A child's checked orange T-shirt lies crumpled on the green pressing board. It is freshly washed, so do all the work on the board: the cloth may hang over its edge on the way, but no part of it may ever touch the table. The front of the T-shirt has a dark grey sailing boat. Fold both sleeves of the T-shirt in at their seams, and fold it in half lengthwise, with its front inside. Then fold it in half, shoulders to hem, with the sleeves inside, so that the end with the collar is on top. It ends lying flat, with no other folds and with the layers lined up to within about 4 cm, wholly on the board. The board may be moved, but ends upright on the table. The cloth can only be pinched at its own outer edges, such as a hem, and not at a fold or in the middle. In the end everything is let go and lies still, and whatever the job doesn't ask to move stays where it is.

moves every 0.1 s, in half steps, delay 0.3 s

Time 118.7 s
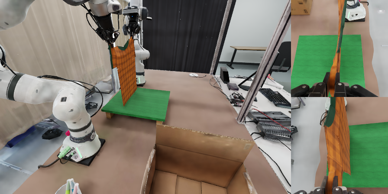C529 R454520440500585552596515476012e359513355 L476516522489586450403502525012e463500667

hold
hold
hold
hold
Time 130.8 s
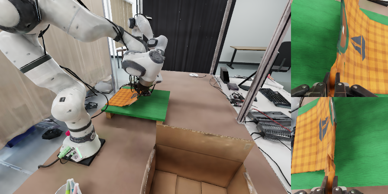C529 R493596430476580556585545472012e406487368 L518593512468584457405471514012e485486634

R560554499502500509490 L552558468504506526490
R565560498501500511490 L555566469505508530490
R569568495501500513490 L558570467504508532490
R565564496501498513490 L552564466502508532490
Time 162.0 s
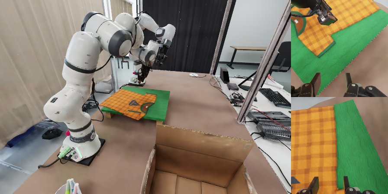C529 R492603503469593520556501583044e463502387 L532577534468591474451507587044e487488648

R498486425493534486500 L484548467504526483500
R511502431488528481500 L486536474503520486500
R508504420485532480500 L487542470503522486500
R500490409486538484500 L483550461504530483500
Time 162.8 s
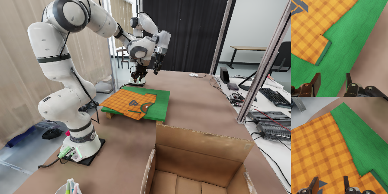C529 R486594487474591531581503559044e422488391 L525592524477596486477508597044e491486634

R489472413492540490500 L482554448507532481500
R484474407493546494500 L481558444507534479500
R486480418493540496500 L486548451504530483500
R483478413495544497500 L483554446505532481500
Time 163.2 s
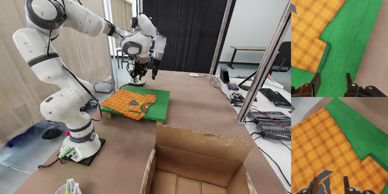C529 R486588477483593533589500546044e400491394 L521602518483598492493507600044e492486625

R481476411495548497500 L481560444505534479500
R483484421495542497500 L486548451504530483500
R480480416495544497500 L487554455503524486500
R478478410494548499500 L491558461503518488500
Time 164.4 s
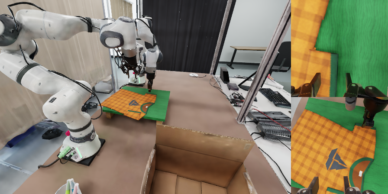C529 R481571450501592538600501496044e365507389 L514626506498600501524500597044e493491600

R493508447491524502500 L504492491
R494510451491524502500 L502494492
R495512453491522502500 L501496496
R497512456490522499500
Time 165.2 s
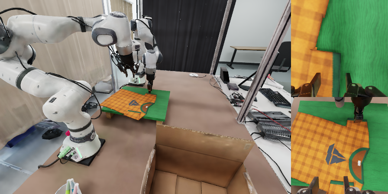C529 R479567442506592538598501482044e358514389 L514628505500600500525500597044e493491598

R501520471491512502500
R501522473491512502500
R501520473491512502500e491516512
R501520473491512502500
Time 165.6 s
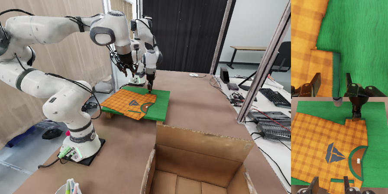C529 R478566441508592538598501479044e357516389 L515628505500600500525500597044e493491598

R502518478492510500500
R504512484494506499500
R504508491496504499500
R505504495
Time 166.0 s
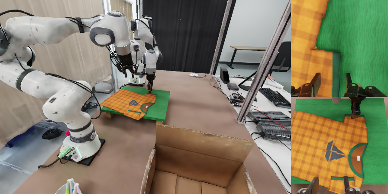C529 R478567439508593536597501476044e356516389 L515628505500600500525500597044e493491598

R504502499
hold
hold
R501498504
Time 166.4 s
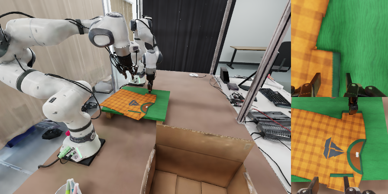C529 R478569437509593535597500474044e355518389 L515628505500600500525500597044e493491598

R501496504
R501496504
R501496504
R501496504
R499496504
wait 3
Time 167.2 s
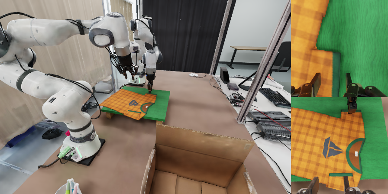C529 R478569437509594534596500474044e355518390 L515628505500600500525500597044e493491598

hold
L501504504500502500500
L502508509500506500500
L501512511500508502500
L502512509500508502500
L502516507500508502500
L503518503500508502500
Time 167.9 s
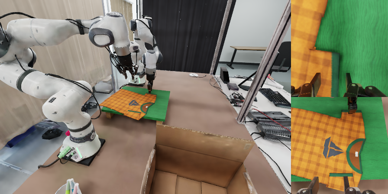C529 R478568437509594534597500474044e355518390 L515628506500600500525500597044e493491598

L504520501500506502500
L504522499
L505526497
L505528495
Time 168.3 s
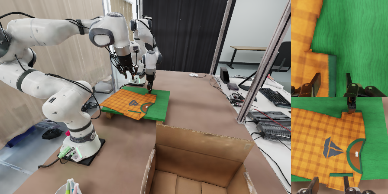C529 R478569437509594534597500474044e355518390 L514629507500600501526499596044e493491598

L506530493
L506532493
L504530493
L504532493
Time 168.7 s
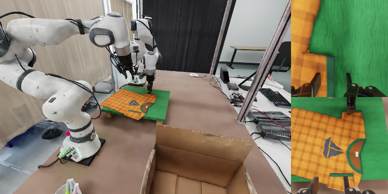C529 R478569437509594534597501474044e356517390 L514631507500600501527499596044e493492598

L500500500500500500500
L500500500
hold
hold
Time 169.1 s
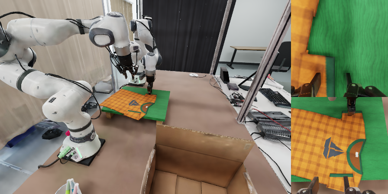C529 R478568437509594534597501474044e356517390 L515633507501600500527500596044e493492596

L500498500
L500496500
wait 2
L500496502500500500460
L500496502500500500460
L500496502500500500460
L500500502502500500469
L499500504502500500479
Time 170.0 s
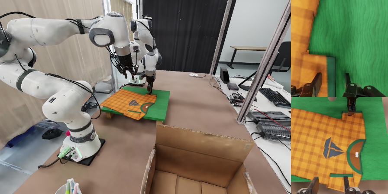C529 R478568437509594534597500474044e356517390 L515633507501600500527500596036e493492596

L499500504502500500489
L499500504502500500489
L500500502502500500489
hold
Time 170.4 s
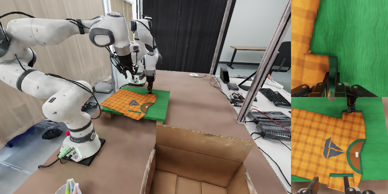C529 R478568437509594534597500474044e356517390 L515632507501600499527500596012e493492597

hold
hold
hold
hold
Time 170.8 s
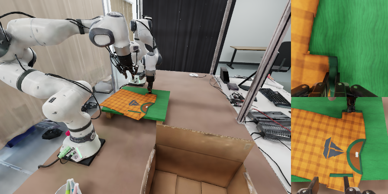C529 R478568437509594534597500474044e356517390 L514633507501600500527500596012e493492597

L508488510
L513476524500498500490
L524476545498496500490
L529480563498492501490
L533486581498492501490
L534490587498492501490
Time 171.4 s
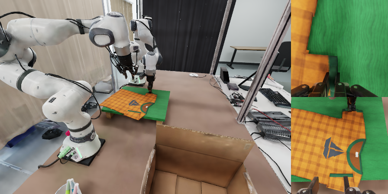C529 R478568437509594534597500474044e356517390 L516631508501600501526499597012e494492598

L535492589498492501490
L534494587498492501490
L534494585496494501490
L535494583496494501490
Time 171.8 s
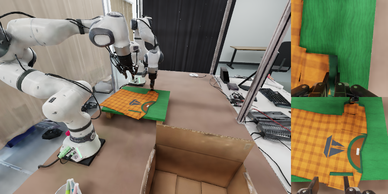C529 R478568437509594534597500474044e356517390 L520629518500600501520499598012e494489606

L530490569499496498490
L525486556503498495490
L507478520516502487490
L494470492527502482490
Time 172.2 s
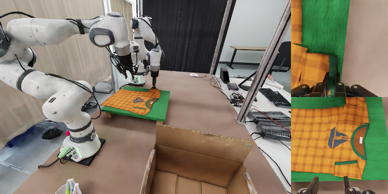C529 R478568437509594534597500474044e356517390 L526628530500600503514497599012e494487613

L482464465535504478490
L479464445539504477490
L481470437541506475490
L482478433543506476490
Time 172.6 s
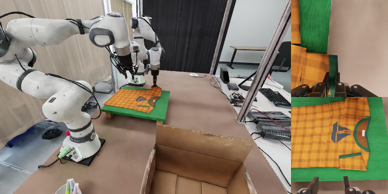C529 R478568437509594534597501474044e356517390 L528625535506599512514487598012e493487616

L482484432547506479490
L483488430549508479490
L488500441534506486490
L491514452520504493490
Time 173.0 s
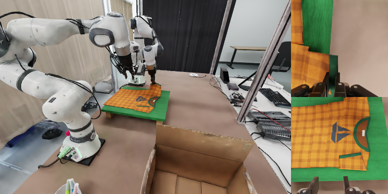C529 R478568437509594534597501474044e356517390 L525617531519594529514469594012e492488610

L495522470510502501490
L498518483506502501490
L497514487
L497512489
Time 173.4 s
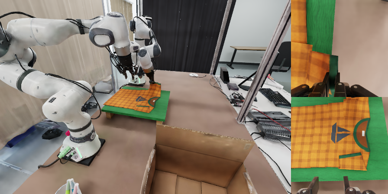C529 R478568437509594534597501474044e356517390 L523613524528585545512450586012e492493596

L496512491
L496512493
L495508495
L497504497
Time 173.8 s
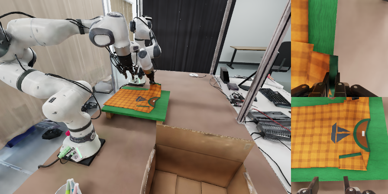C529 R478568437509594534597501474044e356517390 L523614523529584546512449585012e493494593

hold
hold
hold
hold
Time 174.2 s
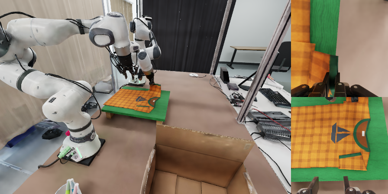C529 R478568437509594534597501474044e356517390 L523616522529584547512449585012e493495591

L497498503
L497498503
L495498503
L495498503
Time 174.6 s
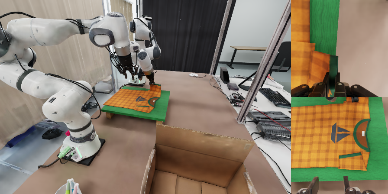C529 R478568437509594534597501474044e356517390 L523616522529584547513448585012e493495591

L495498503
L497498503
L497498503
L497498503
L497500503
L497500503
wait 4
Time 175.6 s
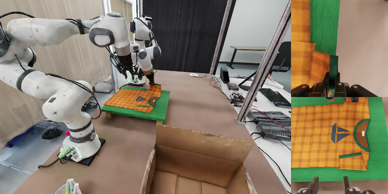C529 R478568437509594534597501474044e356517390 L523615522528584546513449585012e493494592

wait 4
L494496482513502497490
L488492464525504492490
L485492447538506487490
L485502430546508483490
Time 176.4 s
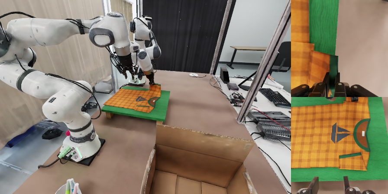C529 R478568437509594534597501474044e356517390 L523615522528584547513448585012e492495591

L491518423551510480490
L500530426549510479490
L507532434542508482490
L511532441534506486490
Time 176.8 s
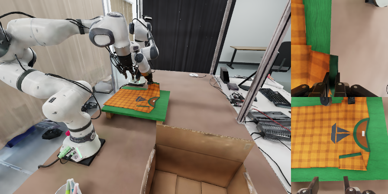C529 R478568437509594534597501474044e356517390 L519611520532574559513435575012e491500583

L513526450528506488490
L514520454521504489490
L513516458519506488490
L510516459519506488490
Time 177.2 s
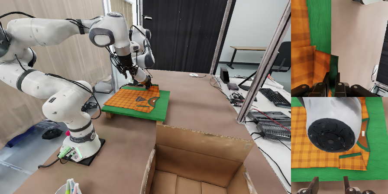C529 R478568437509594534597501474044e356517390 L517615514538559571511421560012e489513567

L510516461519506488490
L511516466515506489490
L514516470509504490490
L517512475506504491490
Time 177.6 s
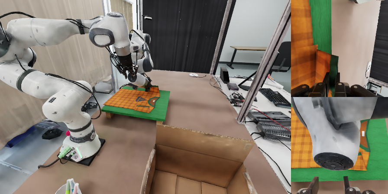C529 R478568437509594534597501474044e356517390 L516616511540551576511415552012e488521560

L518508480504504493490
L519506482504504493490
L518506484502504492490
L514508487501502494490
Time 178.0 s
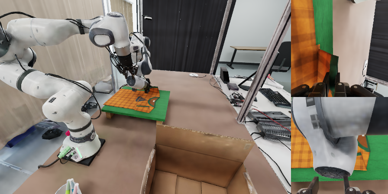C529 R478568437509594534597501474044e356517390 L516617510541548577510413548012e487527557

L508508492
L503504495
hold
hold
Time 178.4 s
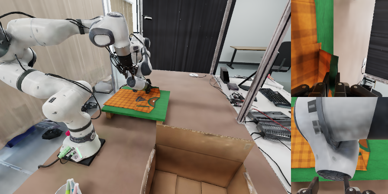C529 R478568437509594534597501474044e356517390 L518617508543546577508413548012e487529556

hold
hold
hold
L501498504
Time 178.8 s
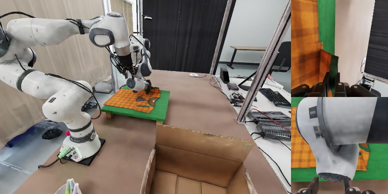C529 R478568437509594534597501474044e356517390 L518618507544546577508412547012e487530555

hold
hold
hold
hold
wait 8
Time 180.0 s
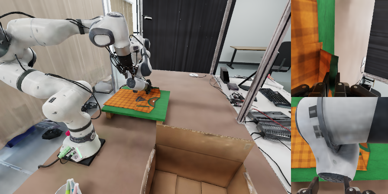C529 R478568437509594534597501474044e356517390 L518618507544546577508412547012e487530555

L499504498
L499504498
L499504498
R503486474502496500500 L499504498
